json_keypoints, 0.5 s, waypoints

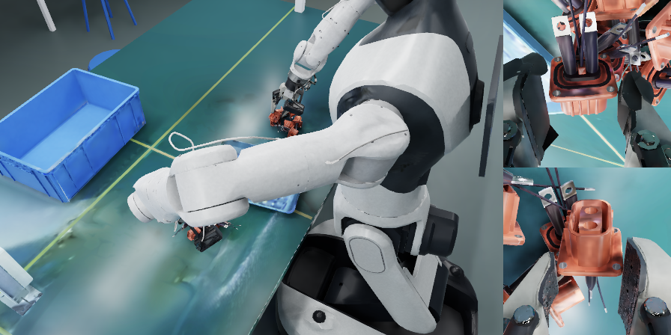R 394 -251 62, 29 35 -89, 84 35 41, 38. L 367 287 89, -10 -50 -86, 54 70 -47, 39. Camera -48 752 980, 32 -58 -75, -88 -48 0
{"right": {"points": [359.0, -292.8, 168.7, 369.6, -261.1, 49.8, 418.6, -240.8, 73.9]}, "left": {"points": [379.6, 346.5, 192.2, 383.5, 307.8, 74.9, 351.3, 266.2, 102.6]}}

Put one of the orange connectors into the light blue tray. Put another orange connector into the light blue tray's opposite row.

{"right": {"points": [356.3, -295.8, 185.4, 372.0, -261.8, 69.2, 409.9, -246.1, 87.6]}, "left": {"points": [380.5, 350.0, 206.3, 380.3, 306.4, 92.3, 356.1, 275.1, 113.1]}}
